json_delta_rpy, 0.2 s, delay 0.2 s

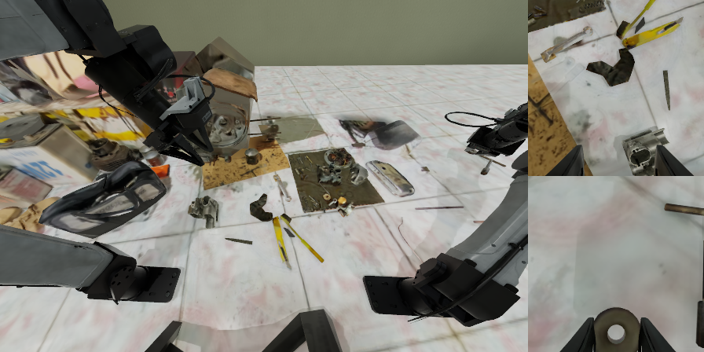R 448 -767 69, 40 -39 -83, -70 -71 -1, 28. L 228 153 240, -10 -55 -83, -98 17 1, 44. Camera -13 4 464, 62 4 -78, 4 -100 -2

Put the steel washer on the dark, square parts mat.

{"right": {"position": {"x": -9.9, "y": 24.2, "z": 3.0}, "rotation": {"roll": 0.2, "pitch": 0.5, "yaw": 2.3}, "grip": 0.00}, "left": {"grip": 0.45}}
